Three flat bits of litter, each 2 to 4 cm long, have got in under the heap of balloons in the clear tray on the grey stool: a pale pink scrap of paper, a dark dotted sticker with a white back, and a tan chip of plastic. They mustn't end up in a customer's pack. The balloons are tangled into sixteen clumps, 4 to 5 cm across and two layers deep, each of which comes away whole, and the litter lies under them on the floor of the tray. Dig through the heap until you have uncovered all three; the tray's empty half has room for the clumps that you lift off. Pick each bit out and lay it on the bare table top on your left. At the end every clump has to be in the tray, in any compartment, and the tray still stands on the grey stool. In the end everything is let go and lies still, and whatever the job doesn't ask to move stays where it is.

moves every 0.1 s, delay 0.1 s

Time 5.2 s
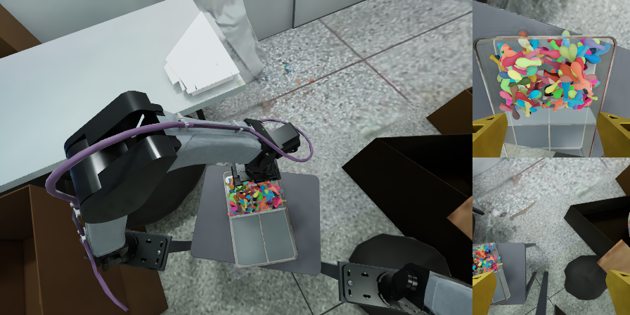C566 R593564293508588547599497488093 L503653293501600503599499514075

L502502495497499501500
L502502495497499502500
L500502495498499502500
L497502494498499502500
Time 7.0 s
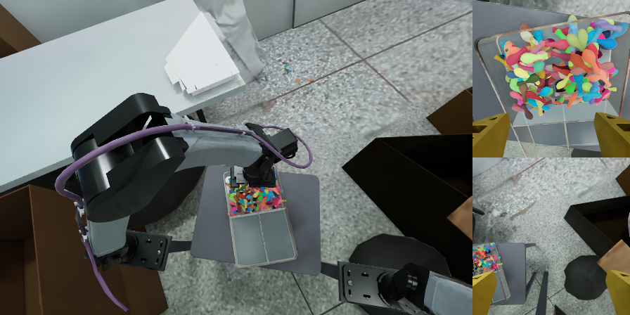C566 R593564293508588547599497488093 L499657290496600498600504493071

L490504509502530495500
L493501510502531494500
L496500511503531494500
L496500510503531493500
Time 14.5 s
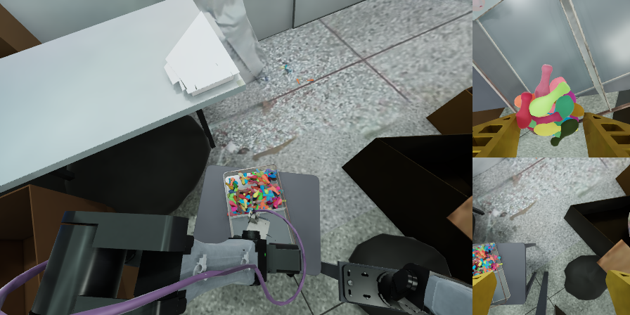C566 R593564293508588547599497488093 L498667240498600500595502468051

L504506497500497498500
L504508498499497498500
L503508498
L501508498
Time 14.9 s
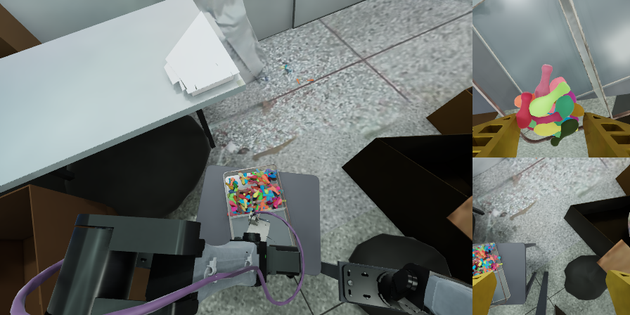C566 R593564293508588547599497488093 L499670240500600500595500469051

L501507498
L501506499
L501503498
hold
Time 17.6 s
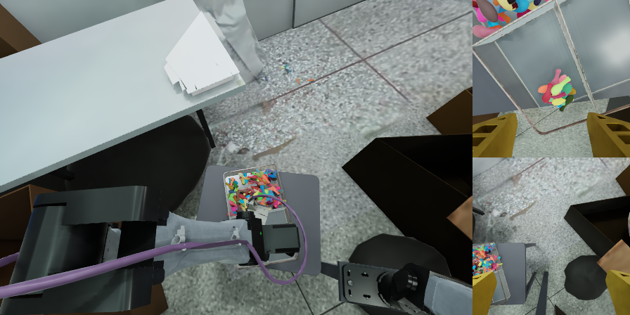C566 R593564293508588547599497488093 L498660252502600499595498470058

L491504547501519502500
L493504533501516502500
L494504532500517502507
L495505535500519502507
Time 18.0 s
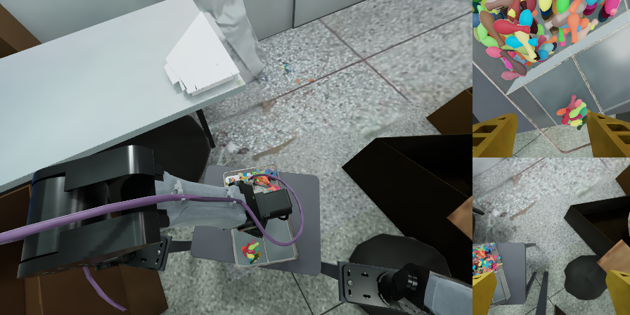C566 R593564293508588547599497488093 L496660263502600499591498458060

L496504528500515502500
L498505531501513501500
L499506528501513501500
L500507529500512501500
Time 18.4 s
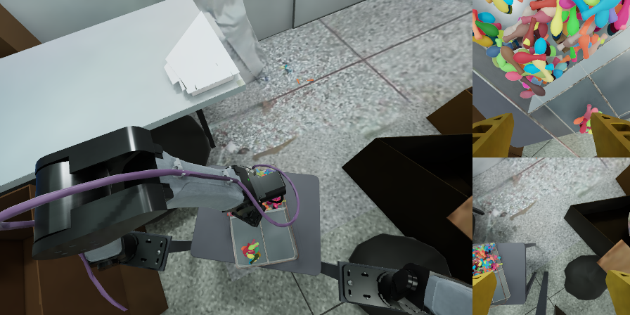C566 R593564293508588547599497488093 L494662271501600499585499447064

L500507529500510501500
L502505522501508500500
L502508515501506501500
L503510511501504501500
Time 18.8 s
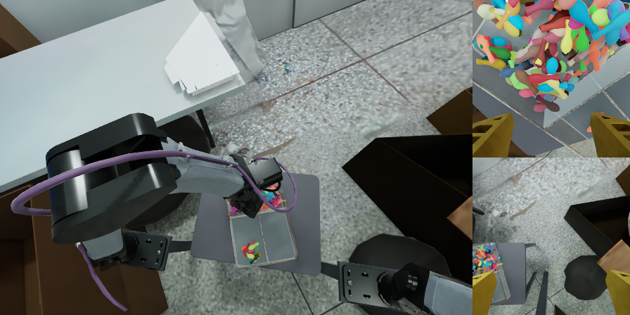C566 R593564293508588547599497488093 L493663276500600499581499441064

L503512511
L504511513
L506511514
L508511515502500497500
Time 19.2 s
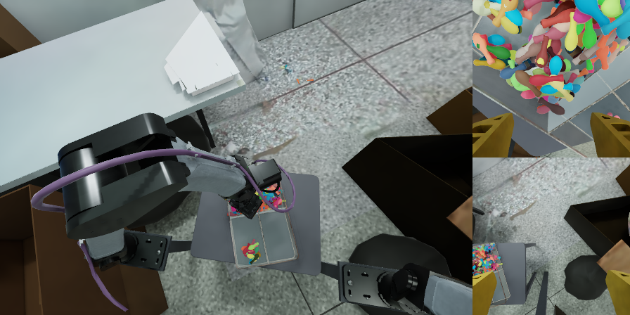C566 R593564293508588547599497488093 L492666276498600498580500440064

L508510514502500497500
L508507513502500497500
L508505512502500498500
L507504511
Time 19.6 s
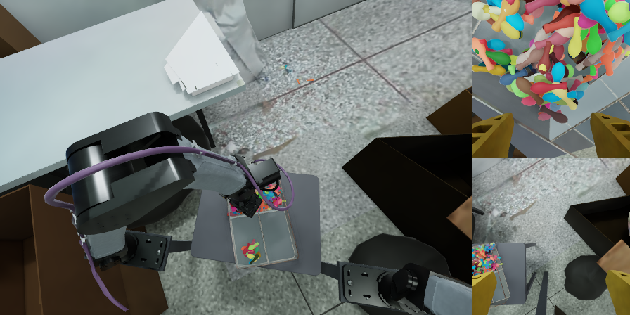C566 R593564293508588547599497488093 L492668277498600498580500440064

L507504510
L507503510
L507503510
L506502509
L503501506
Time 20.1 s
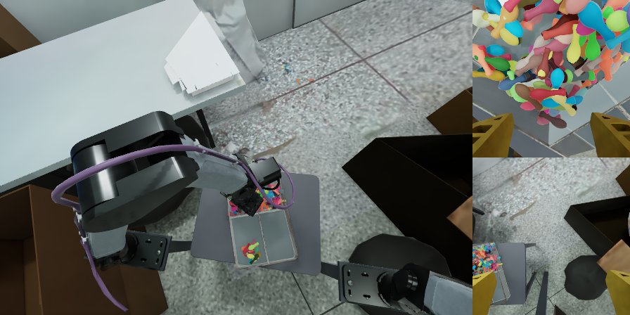C566 R593564293508588547599497488093 L493668279499600498580500440064

L502501504
L501501502
hold
hold
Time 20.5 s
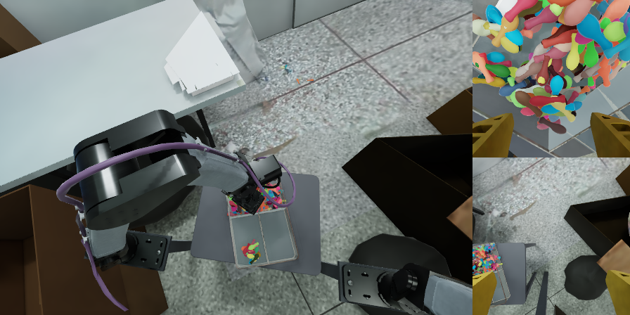C566 R593564293508588547599497488093 L494669280500600499580499440064

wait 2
L500502502
L501505504
L500507504
L500508502
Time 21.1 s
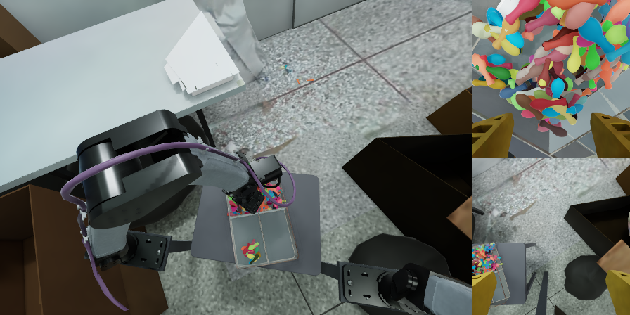C566 R593564293508588547599497488093 L494670281500600499580500440064

L500507501
L501507500
L500507500
L500508500
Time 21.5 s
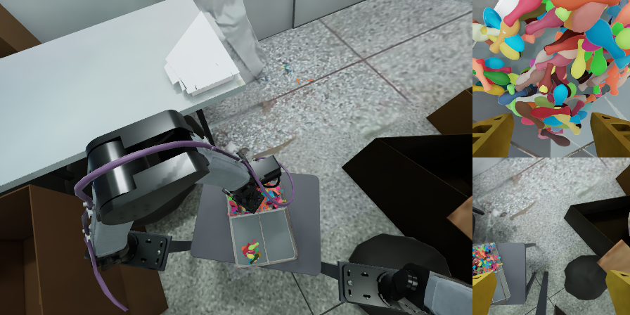C566 R593564293508588547599497488093 L494672281499600499580500440064

L500508500
L499508499
L498506499
L498504499
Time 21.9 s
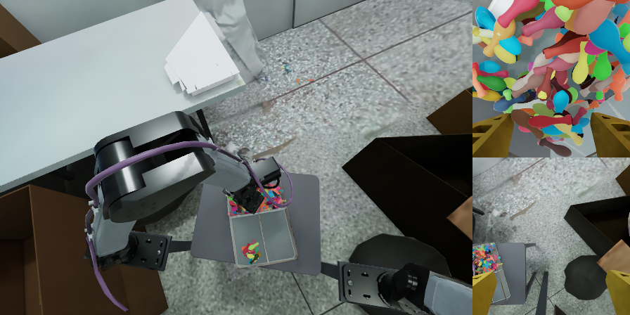C566 R593564293508588547599497488093 L494674281500600499580500440064

L498503499500501500494
L496502498500501500494
L496502498499500501488
L495502497499500501488
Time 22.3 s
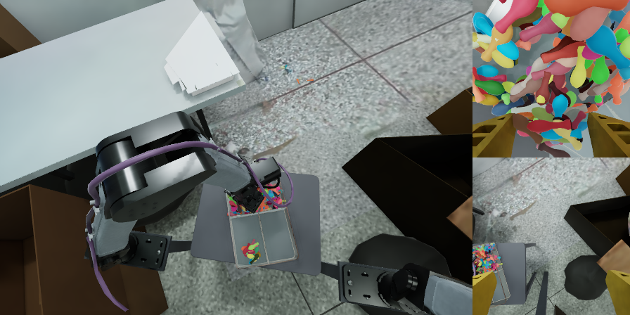C566 R593564293508588547599497488093 L495675281501600500580499440055

L495502497499500501488
L495502497499500501488
L495502497499500501488
L495502497499500501494
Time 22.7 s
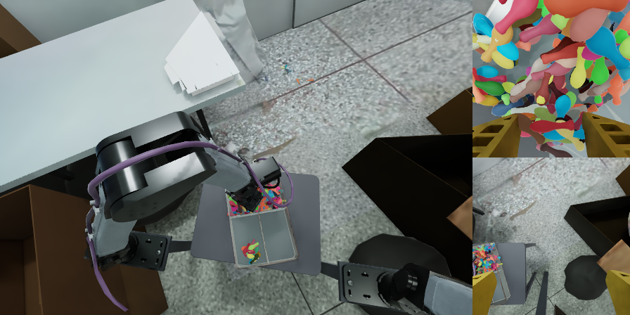C566 R593564293508588547599497488093 L495675281501600500580499440049

L496501498499500501494
L495487497499500501494
L494472497499500501504
L496456492
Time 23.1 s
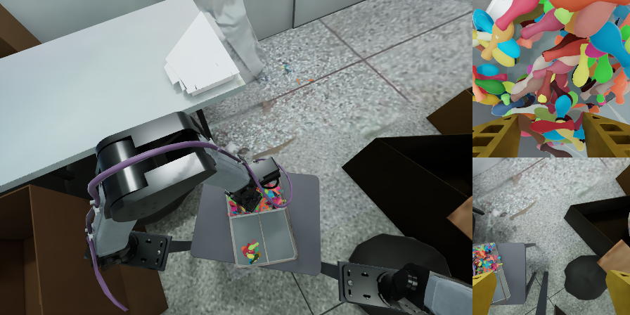C566 R593564293508588547599497488093 L494675281500600499580500440049

L499441488
L505445477500502499500
L505456464500504500500
L502473463499504501500
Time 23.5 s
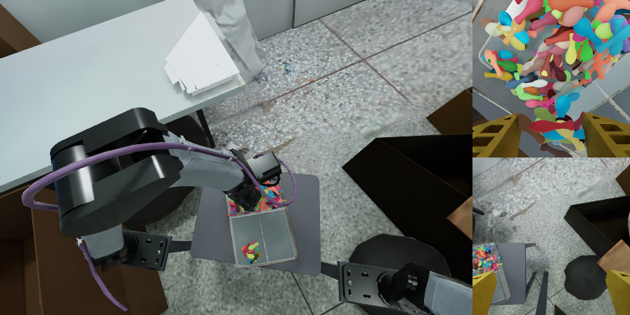C566 R593564293508588547599497488093 L495661277502600500578499437049

L498487459499506502500
L499494460499507501500
L502495462500507500500
L508494460501511497500
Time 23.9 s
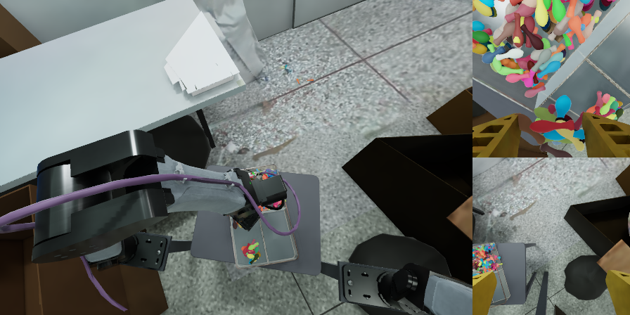C566 R593564293508588547599497488093 L493662264496600498570502429049

L510494460501512496500
L510493472501508495500
L512501482501504495500
L512509491501500494500
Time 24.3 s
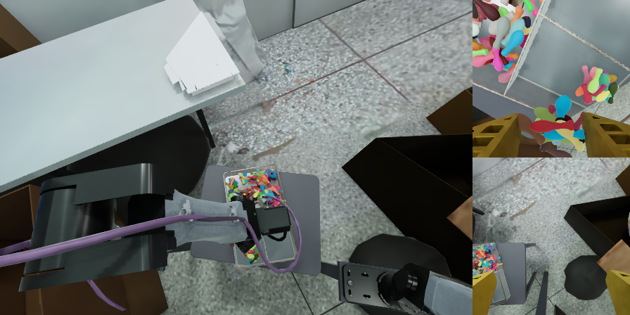C566 R593564293508588547599497488093 L493663254495600499560502420049

L511515493500498495500
L507519493500498497500
L506514493
L508510493500498497500
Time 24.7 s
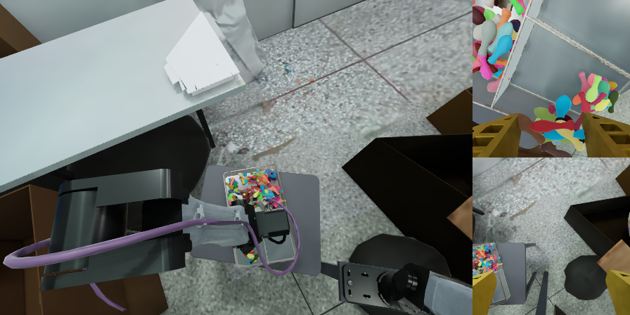C566 R593564293508588547599497488093 L493669253497600499560501420049

L508508494500498497500
L507508495500498497500
L505508495
L505508495
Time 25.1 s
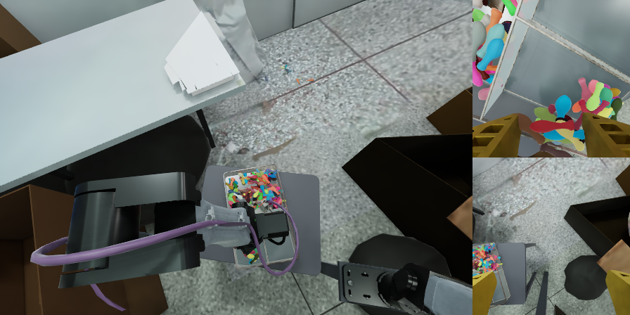C566 R593564293508588547599497488093 L495671253499600499561500421049

L503509494
L504508494
L504504494
L504502495
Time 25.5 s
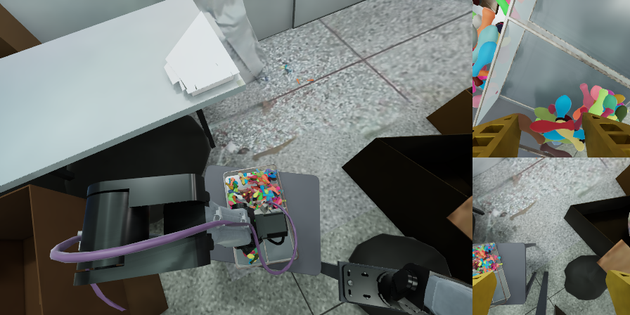C566 R593564293508588547599497488093 L494674253499600499561500421049

L504500495
L504499495
L503499495
L503499495
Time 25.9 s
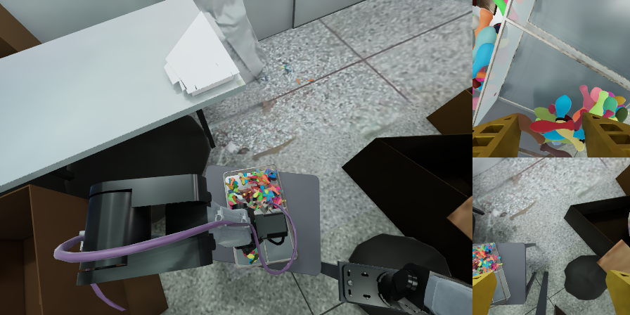C566 R593564293508588547599497488093 L495674253499600499561500421049

L503499495
L503499496
L502499498
hold
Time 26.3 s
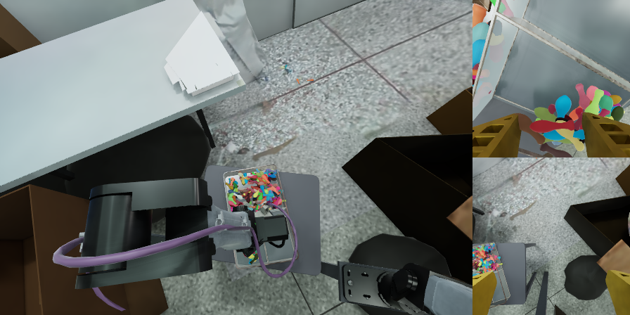C566 R593564293508588547599497488093 L495674252500600499562500421049

hold
hold
hold
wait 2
L501499500500501500514
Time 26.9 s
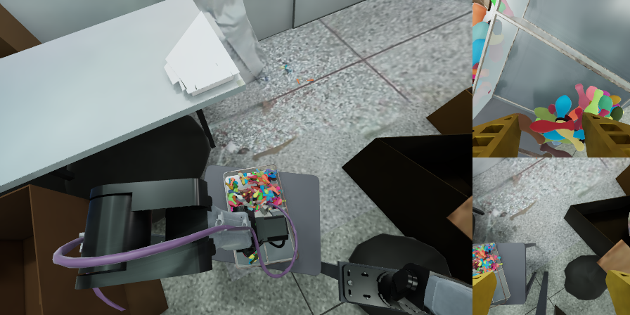C566 R593564293508588547599497488093 L495674252500600499562500422049

L501499500500501500507
hold
hold
hold
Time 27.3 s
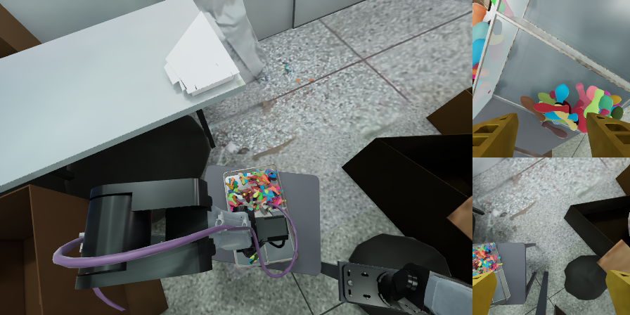C566 R593564293508588547599497488093 L495674252500600499562500422056

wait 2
L501481501
L500462502
L506452510
L514449518
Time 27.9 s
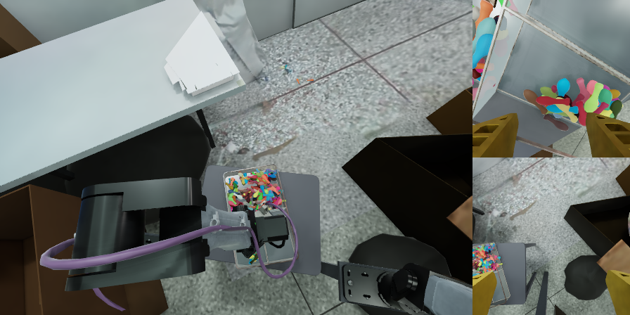C566 R593564293508588547599497488093 L495668252500600499562500421056

L518468529500497500500
L514487537500493503500
L510498540499491504500
L510506540499490505508
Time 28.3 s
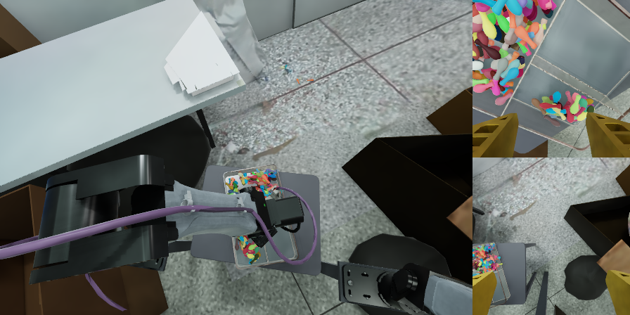C566 R593564293508588547599497488093 L505659262505600501567497426056

L509509538498489506508
L504507528498492505505
L505506526499492504500
L503506524499493505500
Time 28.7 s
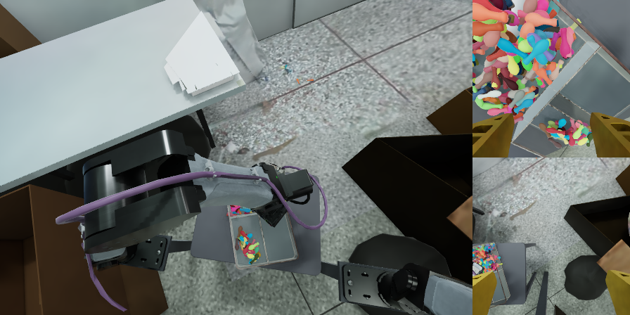C566 R593564293508588547599497488093 L510661273504600501574498432064

L505508526499492504500
L503508525498492504500
L498507518498493504500
L496510512498495504500
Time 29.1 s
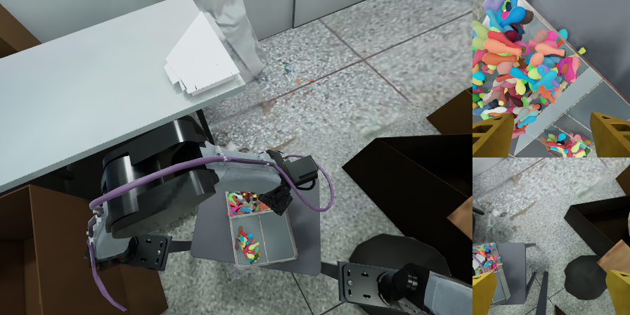C566 R593564293508588547599497488093 L514662281504600501577498437064

L494513507498497504500
L494515506498497504500
L494514506499497504500
L496513507499497503500
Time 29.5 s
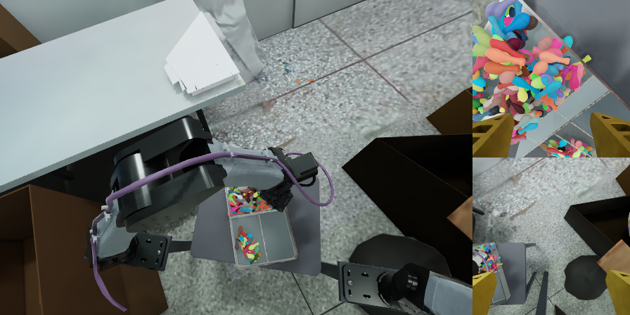C566 R593564293508588547599497488093 L514665281502600500578499437064

L497512508499497502500
L498513508499497502500
L497510508500497501500
L498508507
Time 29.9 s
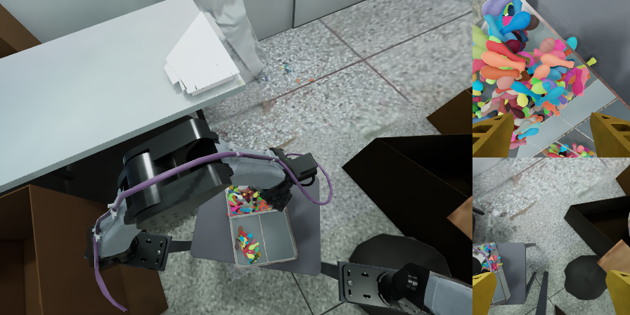C566 R593564293508588547599497488093 L514667282500600500578500438064

L498505506
L498505506
L498505506
L498505506
L498505505
L499504503
